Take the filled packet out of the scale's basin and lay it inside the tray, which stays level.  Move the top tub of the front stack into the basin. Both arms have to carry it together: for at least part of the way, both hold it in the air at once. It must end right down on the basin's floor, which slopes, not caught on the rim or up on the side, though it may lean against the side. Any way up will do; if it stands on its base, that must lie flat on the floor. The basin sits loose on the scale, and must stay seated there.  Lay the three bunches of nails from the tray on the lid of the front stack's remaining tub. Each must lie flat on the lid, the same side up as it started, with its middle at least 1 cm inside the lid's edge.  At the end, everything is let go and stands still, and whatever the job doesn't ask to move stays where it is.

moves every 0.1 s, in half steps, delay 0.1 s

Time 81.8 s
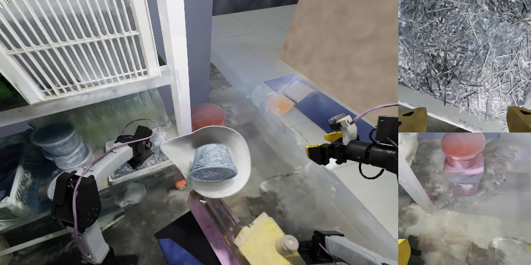C550 R598618338460559570587501549089 L426688365472590534566492574058

L466508452477498521500
L470506455478498518500
L471506457478498518500
L471506457478498518500
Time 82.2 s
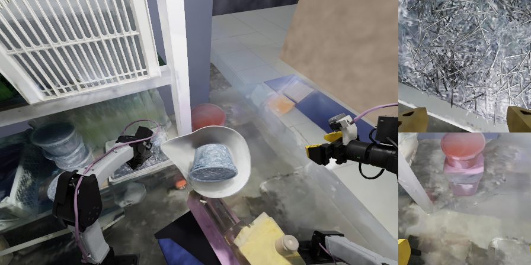C550 R598618338460559570587501549089 L425689364471590533566494575058

L472506458480498517500
L472506458480498517500
L472506458480498517500
L472506458480498517500
L472506458480498517500
L473506460480498517500
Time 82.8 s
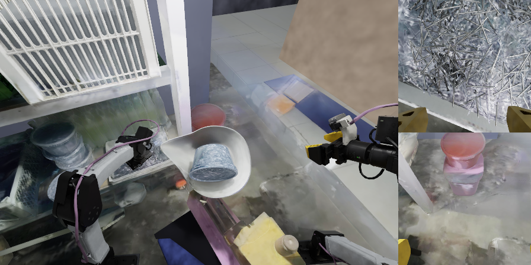C550 R598618338460559570587501549089 L424689364470590532566495575058

L475506461481500515500
L481506467483500511500
L484506470485500510500
L487506471486500507500
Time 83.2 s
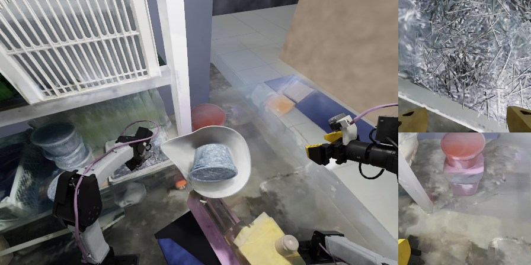C550 R598618338460559570587501549089 L423689362467589530566499575058

L487506471486500507500
L490506472486500507500
L476532476474504498500
L463558481464508487500
L459578485459510481500
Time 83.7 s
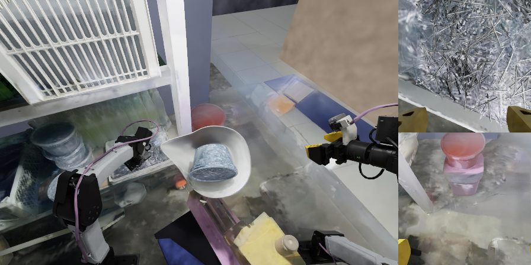C550 R598618338460559570587501549089 L421690363467590528566500575058

L470580482460512480500
L493560479468512483500
L506544477477512487500
L513536477484510490500
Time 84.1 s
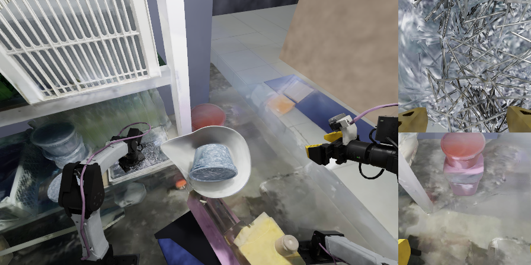C550 R598618338460559570587501549089 L413701364474595516567506574058

L510534477485506492500
L509538473484506495500
L505540466480504497500
L503538462480502497500
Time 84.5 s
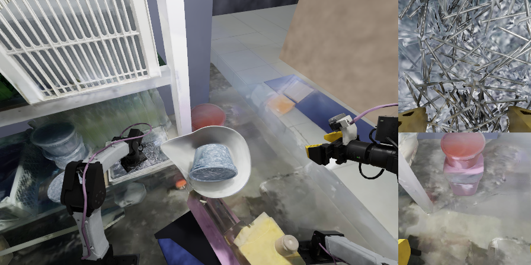C550 R598618338460559570587501549089 L415704365478596517569504572058

L503538458480502497500
L502542456478502498500
L502544452477502499500
L503546449477502499500
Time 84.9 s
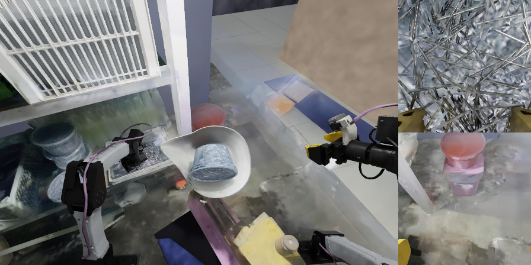C550 R598618338460559570587501549089 L415705366478596518570503572057

L503546449477502499500
L502546447475502500460
L501546445474502498460
L501546441472502499461
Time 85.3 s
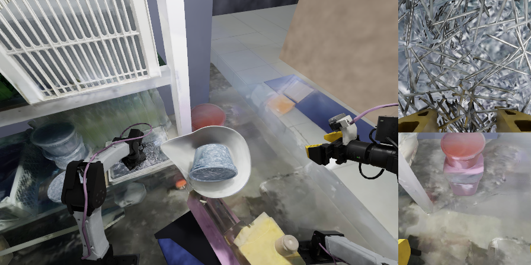C550 R598618338460559570587501549089 L415705367478596520570501572029

L501544436470502498480
L503542436470502498481
L502542438470502498481
L502542438470502498490
L502542438470502498490
L502542438470502498490
L502542438470502498490
L502542438470502500490
L502542438470502500490
L502542438470502500490
L502542438470502500490
L502542438470502500490
L490498442477502499490
L478454444482502500490
L456424433488502502490
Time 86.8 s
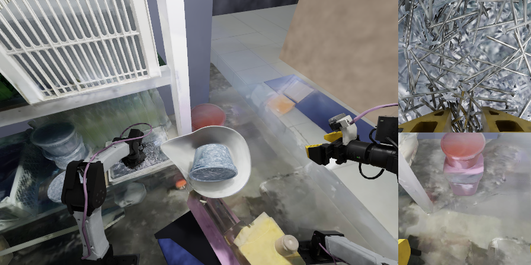C550 R598618338460559570587501549089 L415705367478596519570501571019

L437394427495502503490
L420374429506504503490
L412372426512506505490
L420400424507508505490
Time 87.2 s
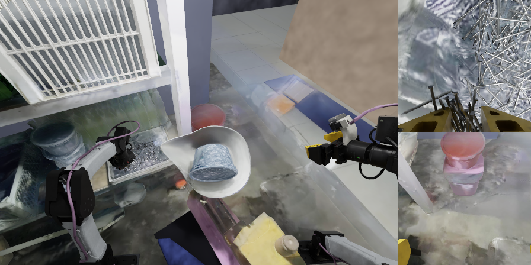C550 R598618338460559570587501549089 L404692359477595519569502572020

L433428424500508504490
L448446430496510502490
L451454431496510500490
L448452430498510501490
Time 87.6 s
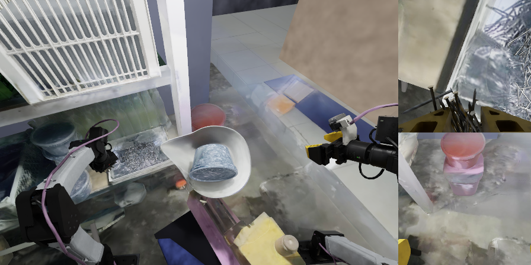C550 R598618338460559570587501549089 L390682350475594522569502572020

L447448433500510500490
L447454433500510500490
L447464433500512500490
L451474436498512501490
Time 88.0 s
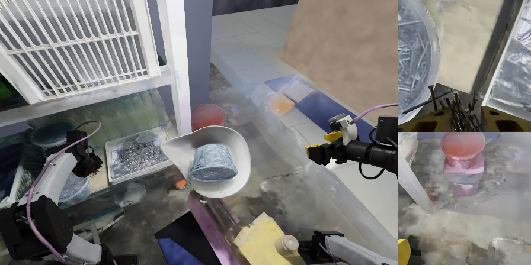C550 R598618338460559570587501549089 L379676342474594523569501572020

L451482436500512500490
L449484441502512499490
L447486442503512501490
L445486447505512502490
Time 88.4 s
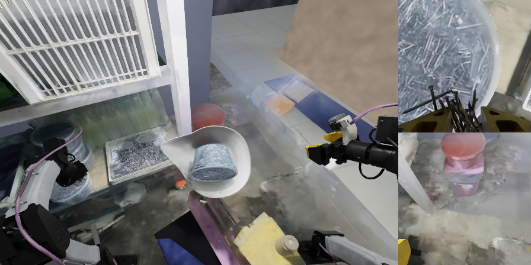C550 R598618338460559570587501549089 L368676332475595521570502572020

L446488452506514503490
L450490456508514503490
L452498460507514501490
L455508460507514501490
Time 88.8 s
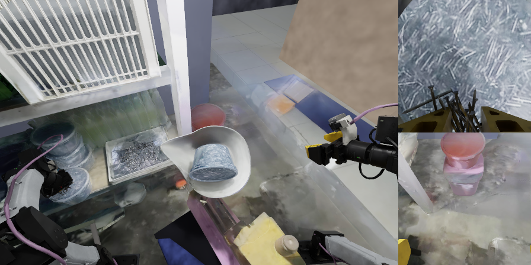C550 R598618338460559570587501549089 L355678322476595522571502571020

L470520468504512500490
L485534476501512497490
L502532490501510497490
L505528497502508495490
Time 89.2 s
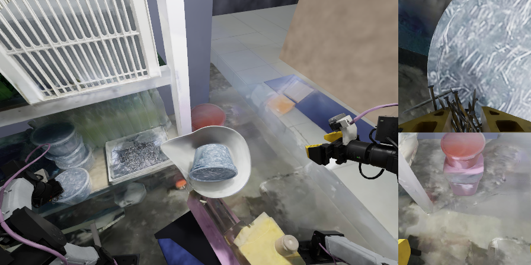C550 R598618338460559570587501549089 L349682317476594522572502570020

L510524502502506495490
L512524498499504494490
L515524494497504495515
L517524493496504493515
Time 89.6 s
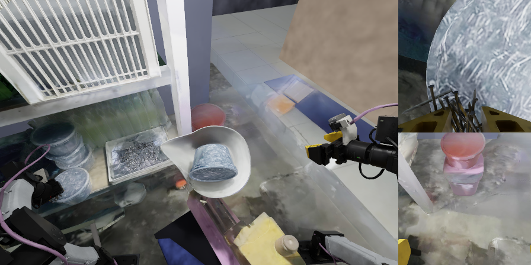C550 R598618338460559570587501549089 L348682318475594525573501568020

L517524493496502493513
L519520493495502491500
L520520492495502491500
L520518492495502491500
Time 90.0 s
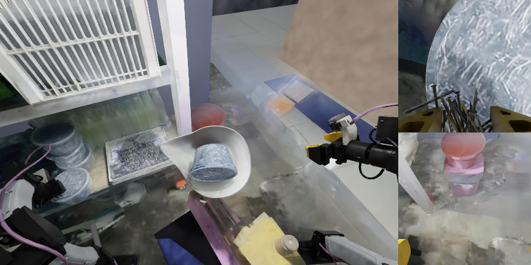C550 R598618338460559570587501549089 L348682318475593526574501568033

L524482503500502496500
L528444515505504502500
L549436529505504502500
L567432542506504503500
L562442533506502503500
L565458529505498502500
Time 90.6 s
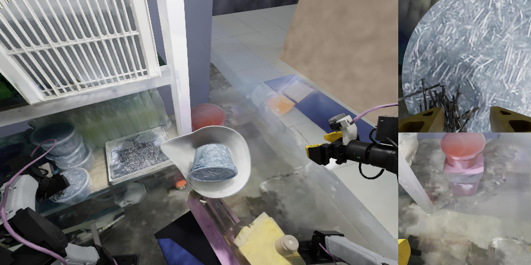C550 R598618338460559570587501549089 L354678324476593528577501564033

L566466531505496502500
L570468536505496504500
L577470543506498503500
L573472541506496503500
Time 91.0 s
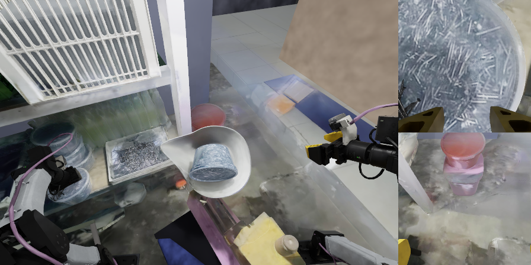C550 R598618338460559570587501549089 L367676332476593529579501561033

L568474539507494505500
L565480543507494505524
L560486550507494505524
L553492554506494503513
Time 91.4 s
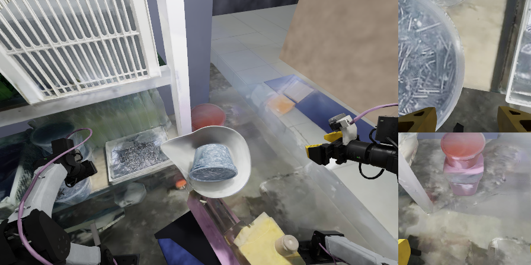C550 R598618338460559570587501549089 L377676338476592530580501560050

L548502561506494503500
L544510563506494503500
L543510565507494505500
L542514568509496504500
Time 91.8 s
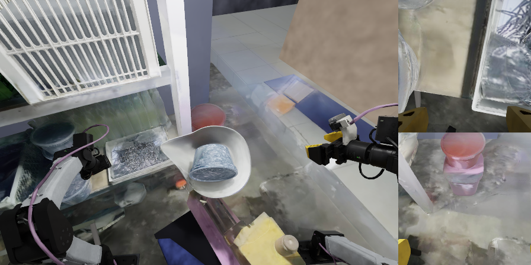C550 R598618338460559570587501549089 L386680347476592530581502558057

L540516569509496504500
L536514565509496504500
L526504550509496504500
L521500541509496504500
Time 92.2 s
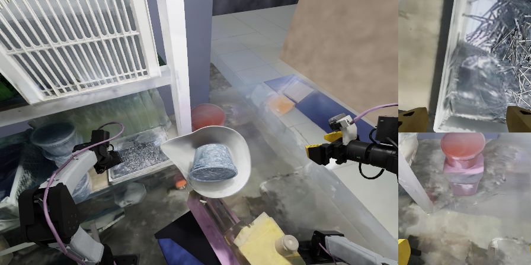C550 R598618338460559570587501549089 L393687357476592531582503557057

L518498534509496504500
L518500534508496503500
L518502531508496503500
L516498526506498503500
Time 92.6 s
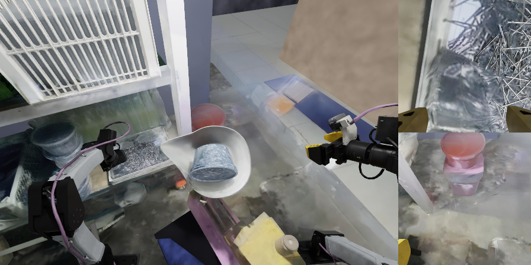C550 R598618338460559570587501549089 L396690361475591532582502558057

L514494522506498503500
L511490521506498503500
L511490521505498502500
L510492520505498502500
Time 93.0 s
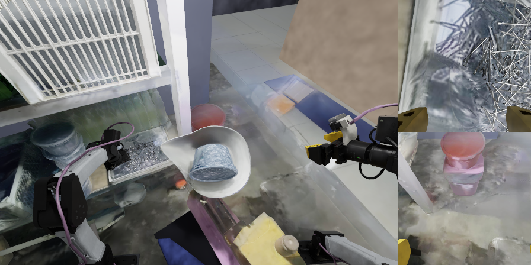C550 R598618338460559570587501549089 L398692364475591533582502557057

L512492519
L509490513
L507486510
L504484507
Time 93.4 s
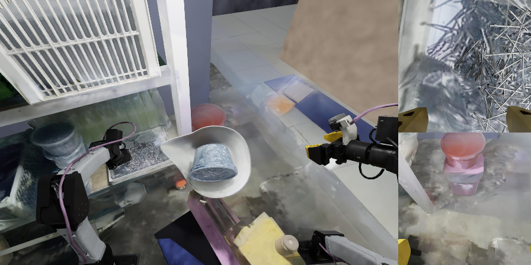C550 R598618338460559570587501549089 L399694365475591533582502557057

L504482507
L503482505
L503482505
L503482505
L503482505
L503482505
L505486504
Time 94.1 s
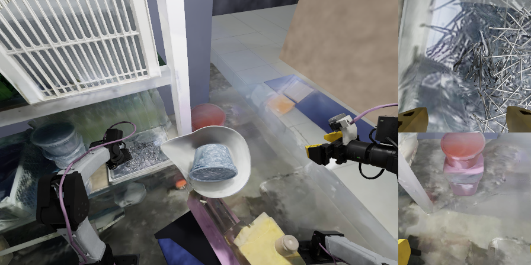C550 R598618338460559570587501549089 L399693366475590534582501557057

L502490499
L500496496
L499496494
L500496496
L500496496
L500496496
L500496496
L500496496
L500496496
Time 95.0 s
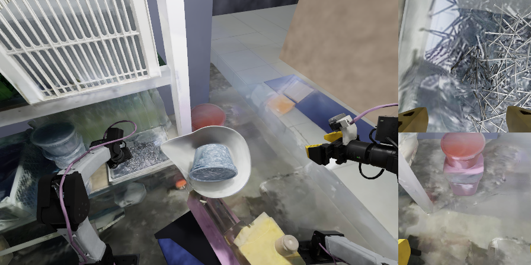C550 R598618338460559570587501549089 L399692367474590535581501558057

L501496497
L499496498
L500494500
L500494500
L500494500
L500496500
L495516521503506501500
L490536541505510502500
L487556549504512500500
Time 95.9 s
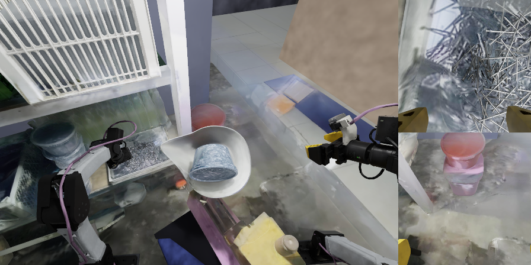C550 R598618338460559570587501549089 L399693367474590535582502558057

L491568548502514499500
L492552533502512499500
L494540523504510498500
L498532517503508496500
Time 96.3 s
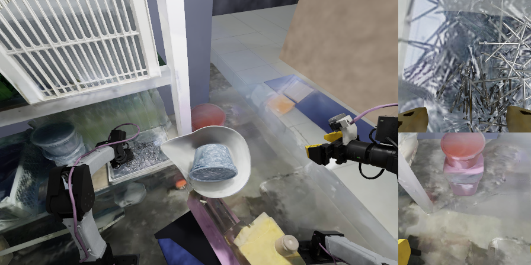C550 R598618338460559570587501549089 L398702372474590535584503554057

L498538510500506496500
L498542501496504497500
L500542496495504496500
L501538493495504496500
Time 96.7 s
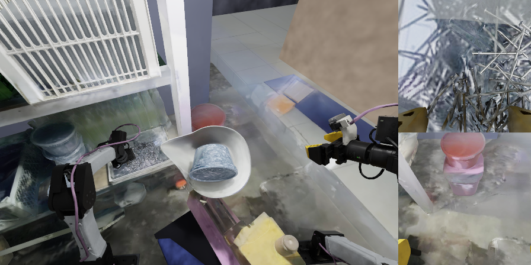C550 R598618338460559570587501549089 L398704374475590536585502553057

L502540487494504497500
L502544483491504496500
L502550478491504496500
L501550477488504495500
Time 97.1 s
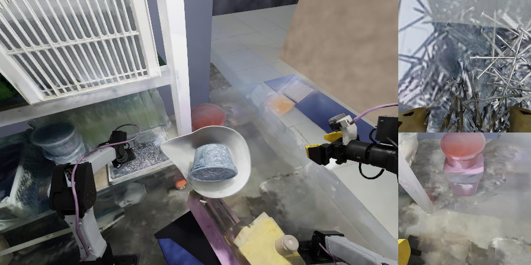C550 R598618338460559570587501549089 L398705375475589538585502553057

L503550476488504495500
L504552473487504496500
L502552474487504496460
L503552471487504496460
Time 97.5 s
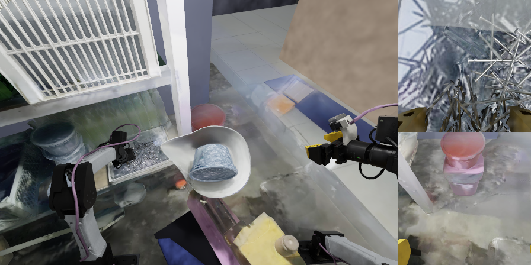C550 R598618338460559570587501549089 L398705375475589539585501553048

L502552470484504495461
L501550468484504495480
L503550467484504495481
L503550467484504495481
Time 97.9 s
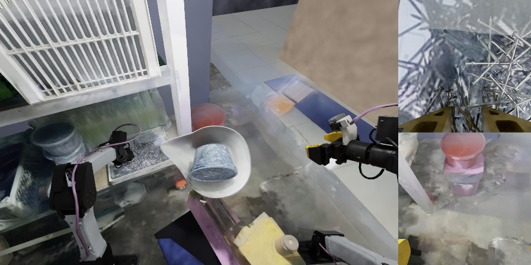C550 R598618338460559570587501549089 L398705376475588540585500553019

L503550467484504495490
L503552467484504495490
L503550467484504495490
L503550467484502495490
L503550467484502495490
L503550467484502495490
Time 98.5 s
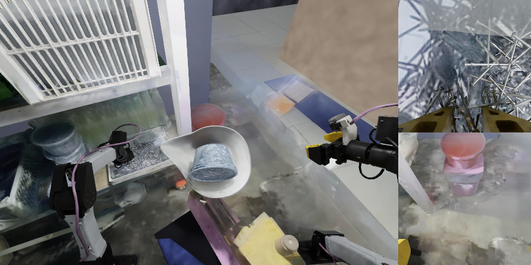C550 R598618338460559570587501549089 L398705376475588540585500552019

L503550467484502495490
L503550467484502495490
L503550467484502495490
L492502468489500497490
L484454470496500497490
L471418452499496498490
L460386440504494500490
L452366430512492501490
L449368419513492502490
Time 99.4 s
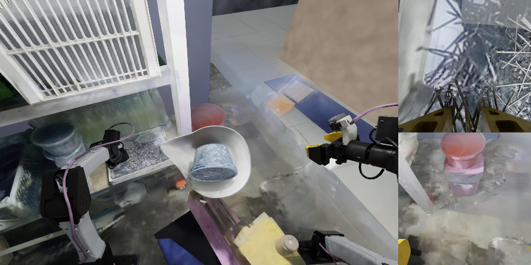C550 R598618338460559570587501549089 L393696369474589537583501555019

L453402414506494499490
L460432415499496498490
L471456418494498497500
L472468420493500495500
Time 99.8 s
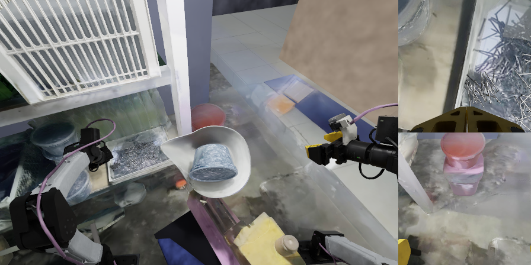C550 R598618338460559570587501549089 L384679358471587540580499560000

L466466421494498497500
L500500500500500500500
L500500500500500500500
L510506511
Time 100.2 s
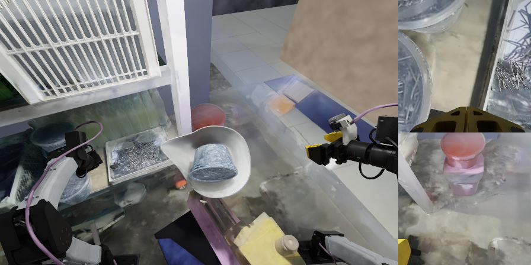C550 R598618338460559570587501549089 L379676349470588536578501563000

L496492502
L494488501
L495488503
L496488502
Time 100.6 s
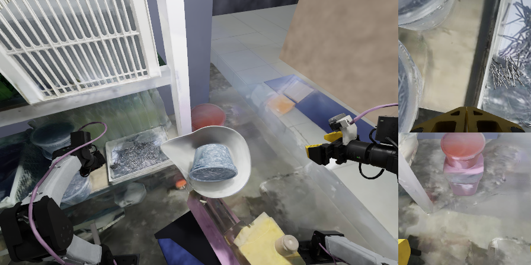C550 R598618338460559570587501549089 L381678350471589535579501562000

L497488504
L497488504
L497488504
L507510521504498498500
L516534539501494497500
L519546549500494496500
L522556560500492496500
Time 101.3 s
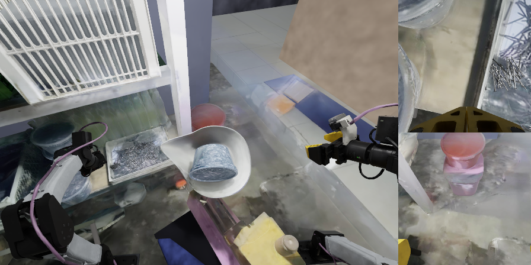C550 R598618338460559570587501549089 L381681351472590533578501563000

L521550566503490496500
L516538566505490497500
L514544561505490497500
L512550550505490497500
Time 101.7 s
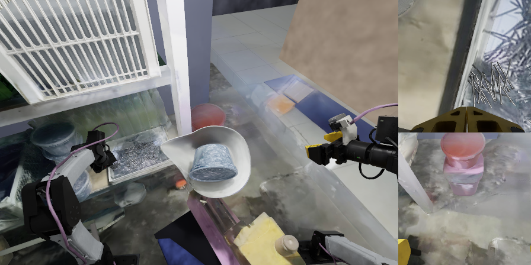C550 R598618338460559570587501549089 L385692359474592528576501565000

L508550537504492500500
L507548526503494501500
L505536513503496501500
L504532503500498500500
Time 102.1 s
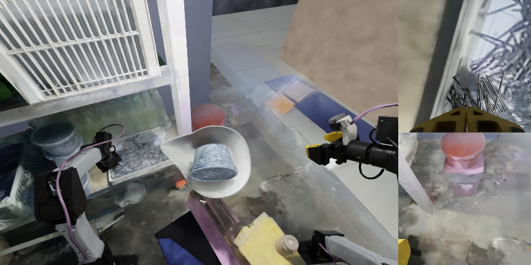C550 R598618338460559570587501549089 L387700363475593527574501567000

L513528495
L521526493496500500500
L532520497
L538518498
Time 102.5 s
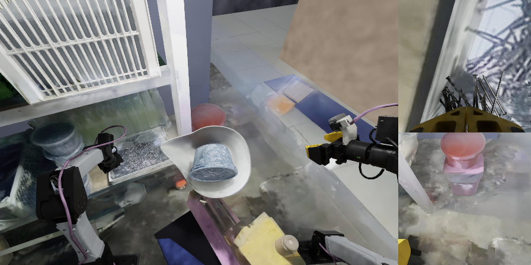C550 R598618338460559570587501549089 L389702363475593527574500567000

L542516498
L543516496
L539516493
L534516491494496501500
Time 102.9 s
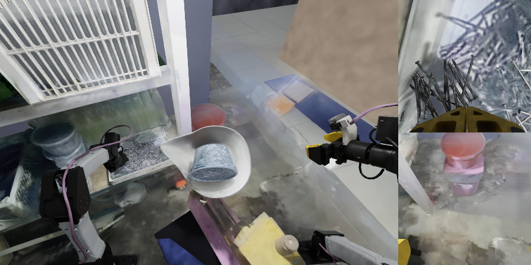C550 R598618338460559570587501549089 L395702364476593528575500566000

L520510492496496502500
L511504492496496502500
L504476498500496504500
L500448504505494506500
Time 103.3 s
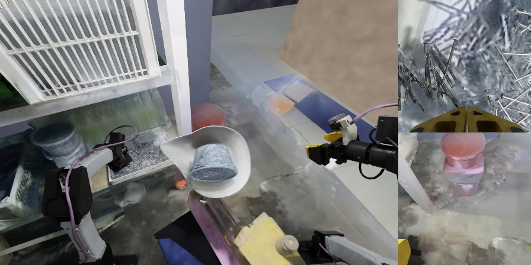C550 R598618338460559570587501549089 L399703364476593527574500567000

L510434502509484509500
L517424498514474510500
L519432488514470510500
L513446486512472510500
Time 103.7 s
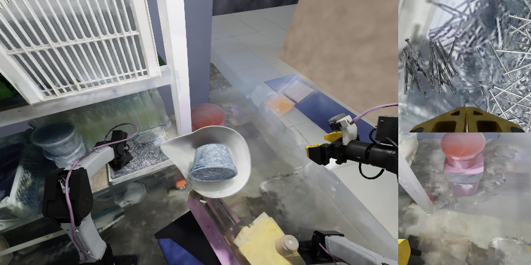C550 R598618338460559570587501549089 L401698364471592527570501571000

L504458487511474508500
L502464487508474507500
L503464489508476507500
L506462490511478508500
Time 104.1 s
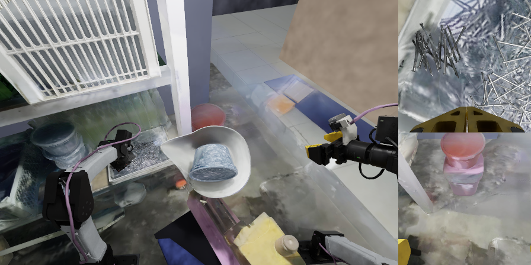C550 R598618338460559570587501549089 L403695362466591525562501579000

L504464495510484506540
L501466497510488506540
L496470500507492505540
L496470500507496505519
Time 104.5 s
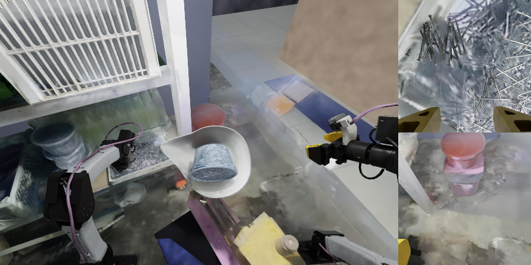C550 R598618338460559570587501549089 L404694361463590524556501583042

L496470502506498503511
L497470504506498503500
L497470504506498503500
L497470504506498503500
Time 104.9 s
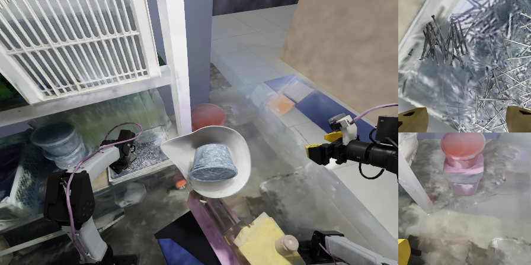C550 R598618338460559570587501549089 L404694360462590523555501583057

L497472504506498503500
L497472504506498503500
L497472504508498503500
L497472504506498503500
L497472504508498503500
L497472504506498503500
L497472504506498503500
L497472504506500503500
L498472505508500503500
L498472505508500503500
L498472505506500503500
L497472504506500503500
L497472504506500503500
L498472505506500503500
L498472505506500503500
L498472505506500503500
L498472505506500503500
L498472505506500503500
L497474504506500503500
L498482501505500502500
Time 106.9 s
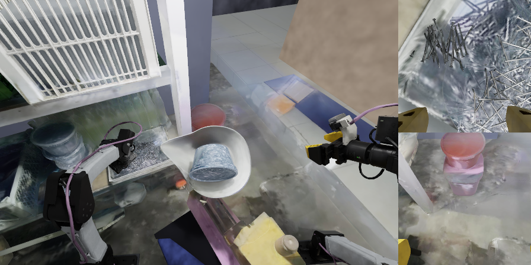C550 R598618338460559570587501549089 L403692361462589525555500583057

L500492500
hold
hold
hold
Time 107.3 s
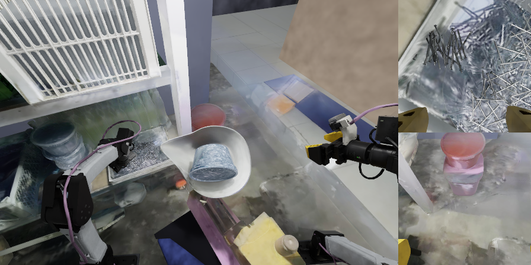C550 R598618338460559570587501549089 L403690361462588526555499584057

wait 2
L480510501497508499460
L460516505494518497460
L443524507490528494461
L434532507488532490482
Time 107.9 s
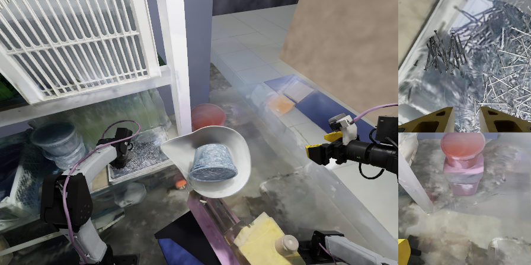C550 R598618338460559570587501549089 L400690362462589527558500581011

L446542505488532490495
L463552508488534490500
L483566507488528490500
L493578504488520490500
